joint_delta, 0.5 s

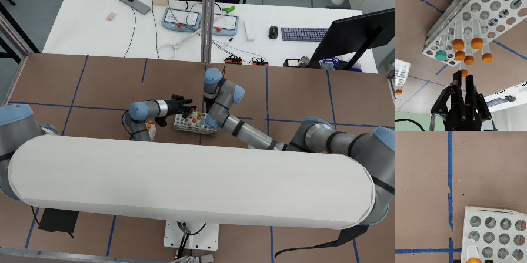R joints 40 -33 76 -94 118 150, 558 -44 140, -1 2 -100, -100 1 1, 29. L joints -34 -119 -101 -148 -95 -204, 505 45 273, 47 -69 -54, 83 56 0, 36. Camera -151 -27 1394, 42 3 -91, 7 -100 0

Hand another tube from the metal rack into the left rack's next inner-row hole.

R495499493509498503499 L500500500500500500499
